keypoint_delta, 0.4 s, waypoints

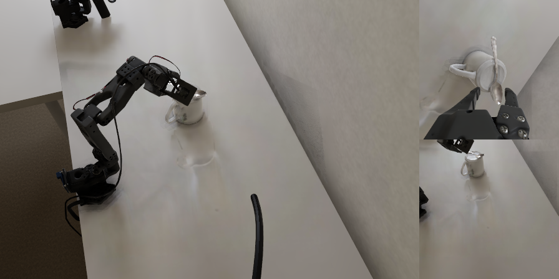R -90 697 606, 33 87 37, 46 -49 74, 35. Camera 845, 0 84 54, 100 -1 0

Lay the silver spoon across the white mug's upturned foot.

R492492489497502496501498503
